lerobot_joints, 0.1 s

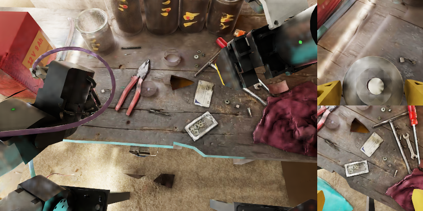R joints 28 79 91 -77 0 0, 259 -119 281, 37 20 -91, 48 -88 0, 84. L joints -21 60 31 -31 -33 -42, 252 259 104, 59 35 -73, 50 -87 -1, 57. Camera 54 3 547, 39 8 -92, 9 -100 -5
{"right_j1.pos": 28.4, "right_j2.pos": 78.5, "right_j3.pos": 90.9, "right_j4.pos": -77.3, "right_j5.pos": -0.1, "right_j6.pos": 0.0, "right_grip.pos": 91, "left_j1.pos": -21.2, "left_j2.pos": 59.8, "left_j3.pos": 30.6, "left_j4.pos": -31.0, "left_j5.pos": -32.6, "left_j6.pos": -41.9, "left_grip.pos": 61}

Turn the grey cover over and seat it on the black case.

{"right_j1.pos": 28.4, "right_j2.pos": 78.5, "right_j3.pos": 90.9, "right_j4.pos": -77.3, "right_j5.pos": -0.1, "right_j6.pos": 0.0, "right_grip.pos": 91, "left_j1.pos": -21.2, "left_j2.pos": 59.8, "left_j3.pos": 30.6, "left_j4.pos": -31.0, "left_j5.pos": -32.6, "left_j6.pos": -41.9, "left_grip.pos": 54}
